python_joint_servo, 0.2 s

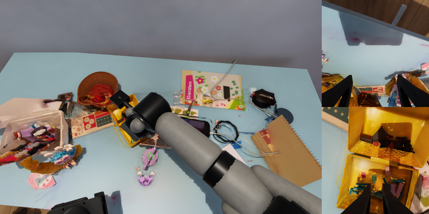R joints -35 -12 -43 -60 19 65 -6, 516 119 48, 25 27 -93, 73 -68 0, 15. L joints -80 71 -114 -124 -63 2 -43, 287 215 100, 34 8 -94, -25 97 0, 58. Camera 277 49 597, 49 -2 -87, -2 -100 1
right.servo_j([-0.607, -0.211, -0.754, -1.050, 0.338, 1.138, -0.102])
right.gripper.move(0.015)
left.servo_j([-1.388, 1.244, -1.995, -2.166, -1.094, 0.027, -0.747])
left.gripper.move(0.058)

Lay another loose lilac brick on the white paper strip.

right.servo_j([-0.625, -0.179, -0.774, -1.072, 0.340, 1.122, -0.142])
right.gripper.move(0.014)
left.gripper.move(0.059)
